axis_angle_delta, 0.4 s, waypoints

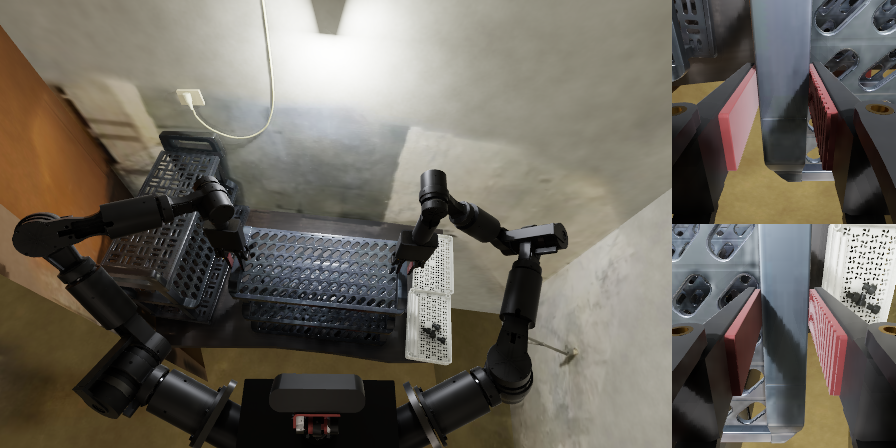R 358 -248 463, 5 0 -100, -10 -100 0, 28. L 373 272 450, -8 0 -100, -10 -100 0, 28. Camera -93 -11 1461, 52 -2 -85, 0 -100 3

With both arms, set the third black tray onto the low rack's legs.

right position: -0.2 0.0 0.0; gripper: 0.0
left position: -0.3 0.0 0.0; rotation: -0.35 -0.74 0.57 0.1; gripper: 2.4
